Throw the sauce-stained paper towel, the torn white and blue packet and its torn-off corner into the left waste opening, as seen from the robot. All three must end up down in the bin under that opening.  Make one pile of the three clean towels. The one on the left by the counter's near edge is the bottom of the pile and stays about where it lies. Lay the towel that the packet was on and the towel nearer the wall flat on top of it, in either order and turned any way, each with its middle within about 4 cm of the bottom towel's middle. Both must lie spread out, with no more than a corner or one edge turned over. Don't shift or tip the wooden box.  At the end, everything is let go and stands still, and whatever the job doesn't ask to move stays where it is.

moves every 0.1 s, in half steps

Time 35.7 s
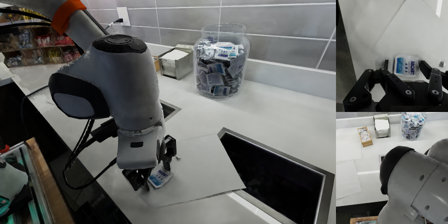C538 R487603306500600501570499571071e402458320

hold
hold
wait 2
R500504500498500501460
R498506499498500501460
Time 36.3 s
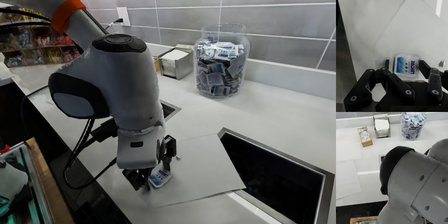C538 R488602306501600501571499571063e402458319

R498486501498500501460
R496472507497500503460
R489440524497500503460
R483410541497500503460
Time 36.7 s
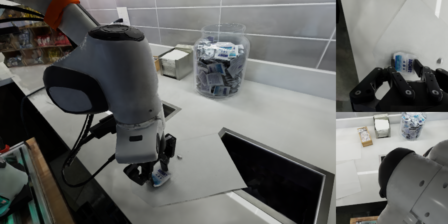C538 R488598307502600500570499572046e399457318

R479420540499502504460
R477442529501504504460
R478472513500504506490
R481492501500504508490
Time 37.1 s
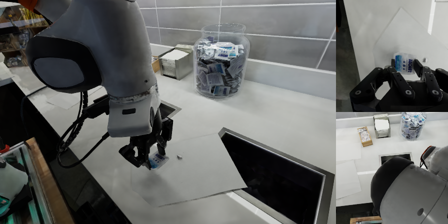C538 R488590311503600501570497572045e392453314

R484500498498502508490
R487500501498502508490
R494500500496502505490
R498498501
